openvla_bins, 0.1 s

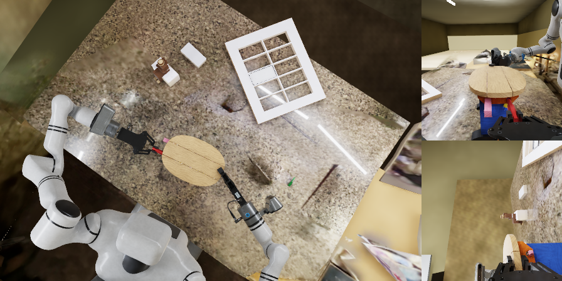R 34 105 1007, -56 -82 9, -1 12 99, 20. L -198 32 1038, 87 44 23, -43 90 -10, 14. Camera 1163, 1 -11 -99

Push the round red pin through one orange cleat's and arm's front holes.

129 128 129 128 128 128 86 129 129 128 128 128 128 0
